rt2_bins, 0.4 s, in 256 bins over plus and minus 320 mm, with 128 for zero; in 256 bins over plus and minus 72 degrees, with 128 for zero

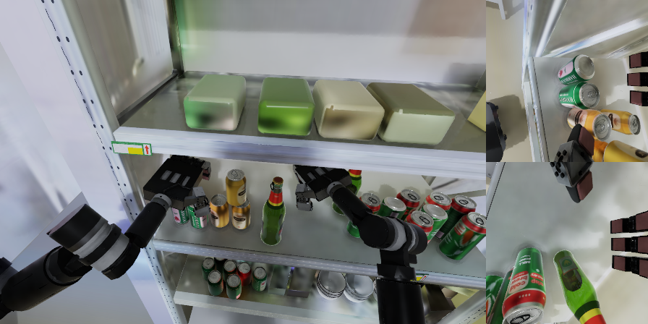R 670 -236 129, 35 61 -72, 82 -57 -8, 82, tips -31 89 163, -7 176 199, -8 201 176, -8 218 145. L 616 136 161, 34 -80 -50, -85 -49 20, 105, tips -29 -95 161, 26 -205 204, 19 -229 178, 19 -247 147. Base. Camera 105 0 685, 81 -1 -59, 0 -100 1

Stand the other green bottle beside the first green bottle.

0 144 90 126 90 131 114 77 128 128 128 128 128 128 128 128 128 128 128 128 128 128 128 128 128 128 37 128 128 128 128 128 128 128 128 128 128 128 128 128 128 128
